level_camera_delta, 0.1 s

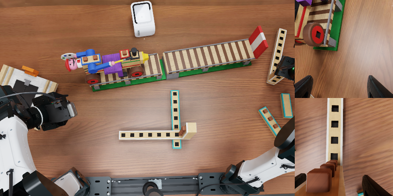R 504 798 374, 17 87 47, 94 1 -35, 57. L -250 758 224, 49 72 49, 30 39 -87, 57. Camera 910, 1 95 31, 100 -1 0

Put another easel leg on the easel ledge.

R495502502500498500501 L500500500500500500501
